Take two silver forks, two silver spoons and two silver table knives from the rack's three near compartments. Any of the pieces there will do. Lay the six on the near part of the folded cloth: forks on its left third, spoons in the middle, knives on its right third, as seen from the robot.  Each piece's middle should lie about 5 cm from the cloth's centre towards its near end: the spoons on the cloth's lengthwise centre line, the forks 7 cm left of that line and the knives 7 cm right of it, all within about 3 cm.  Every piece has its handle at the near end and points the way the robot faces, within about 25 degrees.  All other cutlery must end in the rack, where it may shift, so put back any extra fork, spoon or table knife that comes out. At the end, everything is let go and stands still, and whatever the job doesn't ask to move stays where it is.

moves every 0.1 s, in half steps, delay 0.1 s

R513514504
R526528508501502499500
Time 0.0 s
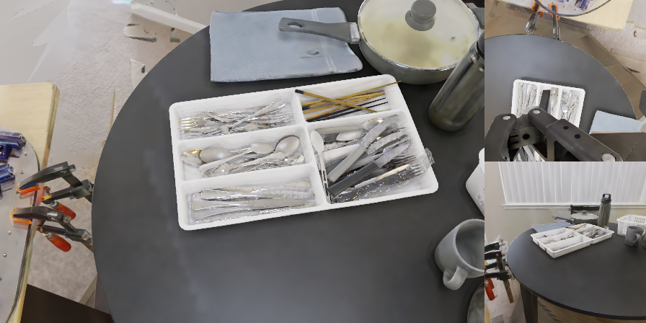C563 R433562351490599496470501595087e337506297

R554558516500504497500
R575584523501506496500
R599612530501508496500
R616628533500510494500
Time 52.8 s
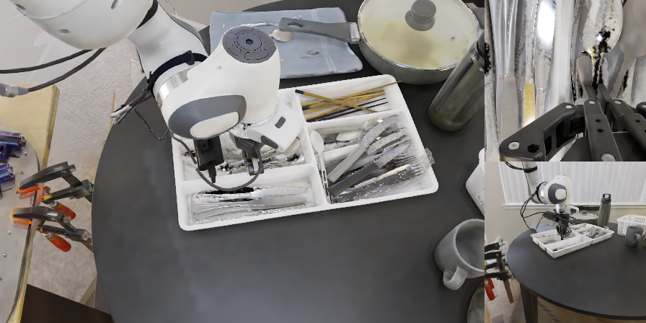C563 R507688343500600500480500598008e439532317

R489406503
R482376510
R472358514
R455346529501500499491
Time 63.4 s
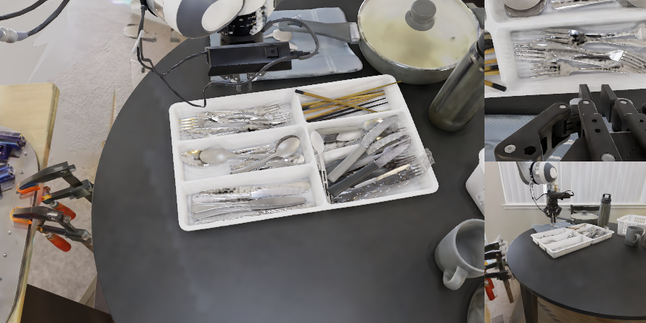C563 R505664371501600500400501508017e431524317

R486488371503626500500
R486490374501626499500
R485492373501624499500
R485496373501622499500
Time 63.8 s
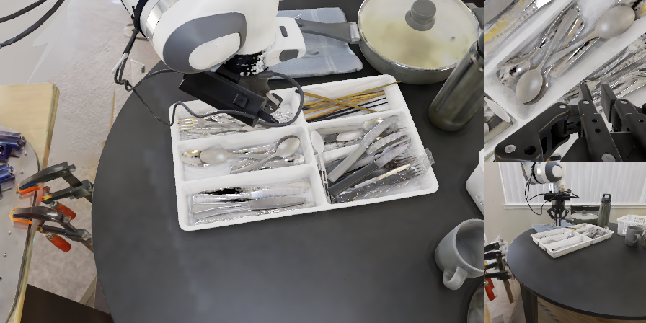C563 R506665352500600500424500565017e429520314

R482506370500614500500
R482516367500606500500
R480528374499590499500
R479538384499578499500
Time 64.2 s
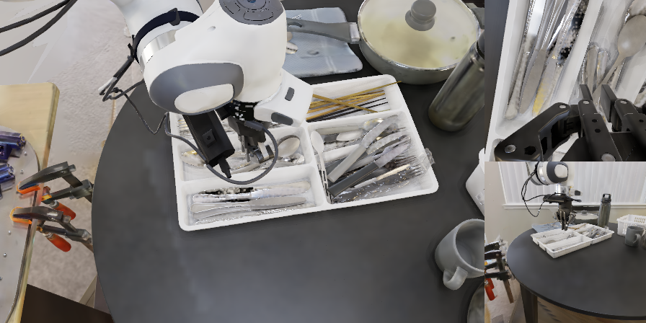C563 R507667333499600500467500595017e428519311

R481542417499556499500
R481546445501538499500
R484538473501522499500
R486528489501514499500
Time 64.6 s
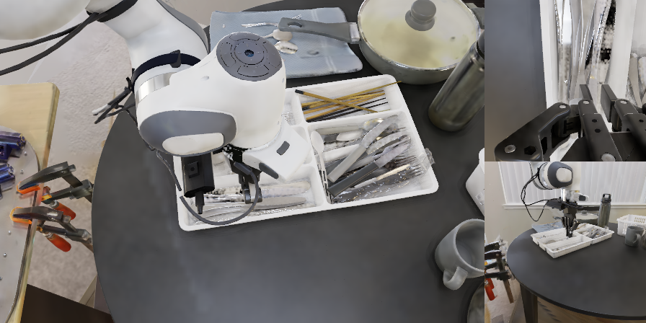C563 R506672322499600500488500599017e430520309

R489518494500510497500
R490510496500508497500
R490506496500508497500
R490506496499506499500
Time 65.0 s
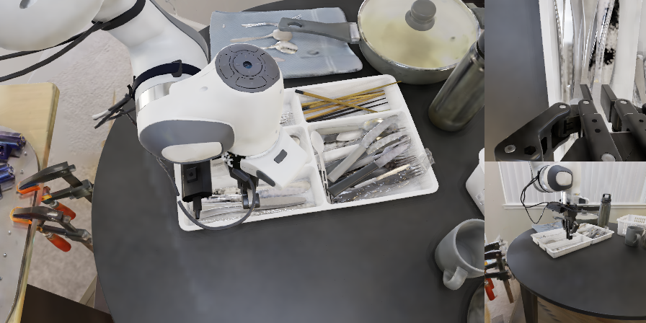C563 R506674322499600500490500599017e431522309

R487506496499506499500
R487506496
R490504496
R494502497
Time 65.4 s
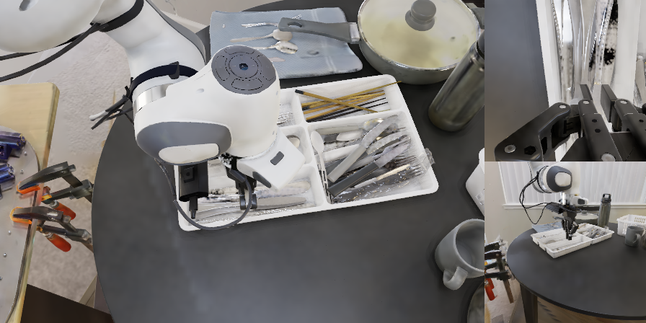C563 R505675322500600500492500600017e431522309

hold
R500498497
R500496497
R500496497
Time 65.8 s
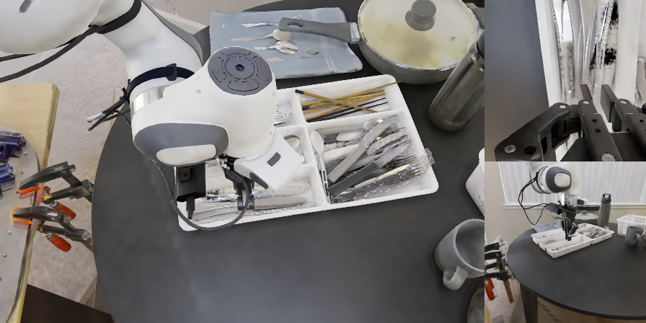C563 R504675321500600500493500600017e431521309

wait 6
R500504500
R497512500
R496528499
R494544497
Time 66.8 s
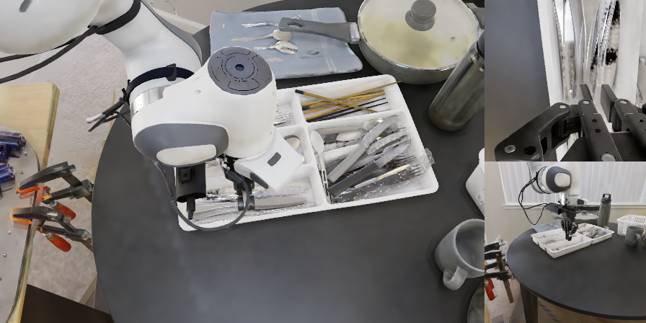C563 R504675321500600500492500600017e431522309

R496556499
R497564500
R501560501
R504554501
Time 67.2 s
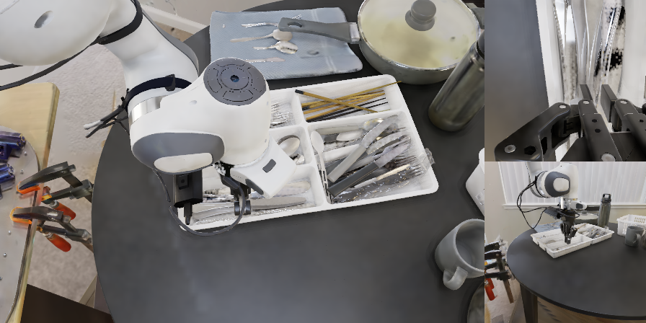C563 R502681321500600500492500600017e433524309

R510544501
R514536503
R514530503
R514528503
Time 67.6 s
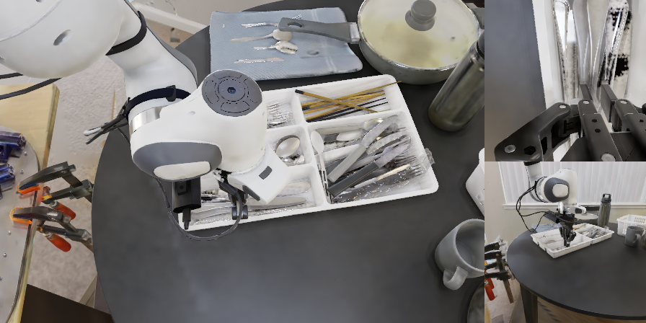C563 R501684321500600500492500600017e435527309

R514526503
R514524503
R514520503
R514520503
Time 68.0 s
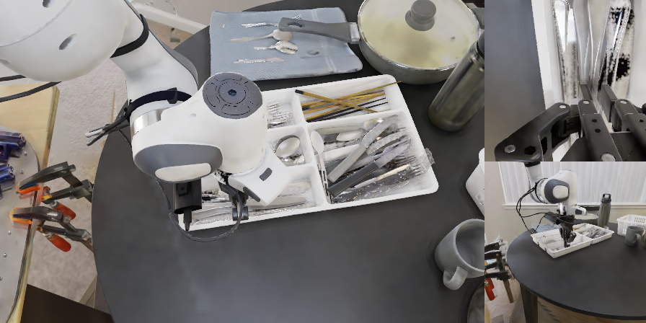C563 R502685321500600500492500600017e436528309

R513518504
R511518503
R507514501
R504508501
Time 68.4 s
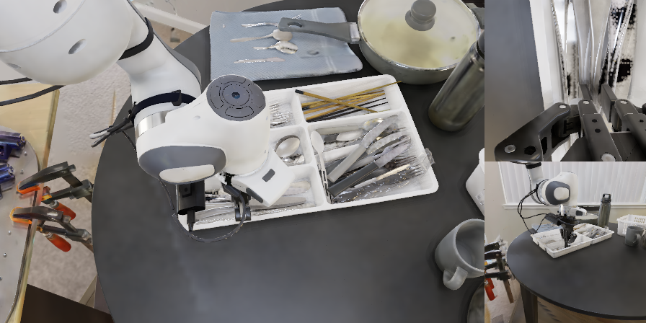C563 R503687321500600500492500600017e437529310

hold
hold
hold
hold
R497500500501500501483
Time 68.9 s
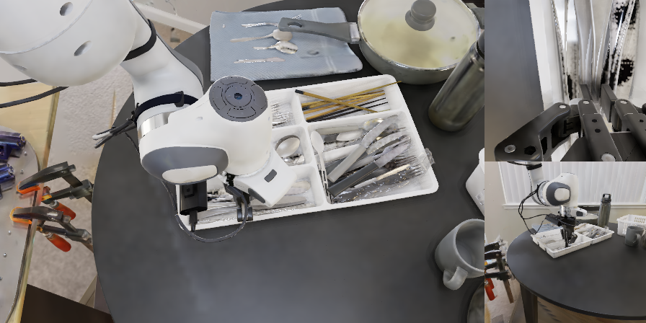C563 R504687321500600500492500600017e438530310

R497500500501500501483
R496502501501500501485
R494502500501500501490
R494502500501500501490
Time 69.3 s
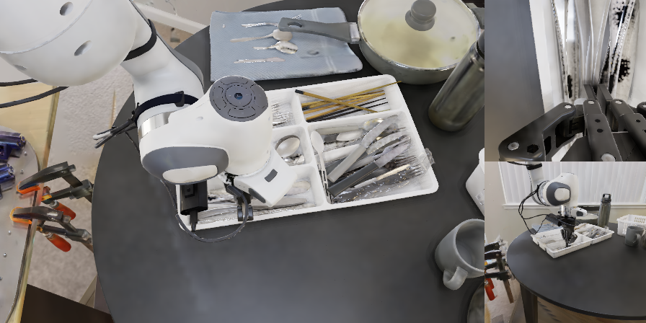C563 R504687321500600500492500600009e438530310

R494502500501500501491
R494496500
R494490500
R493476501
R492462500
R489436500
R486410500
R480380503
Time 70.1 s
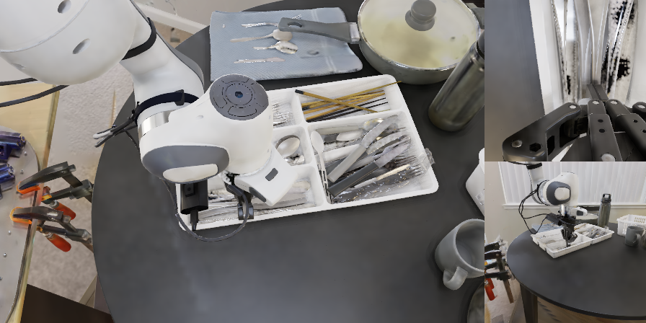C563 R504686321500600500492500600001e437528310

R475362506
R470348519501498501500
R500500500500500500500
R500500500
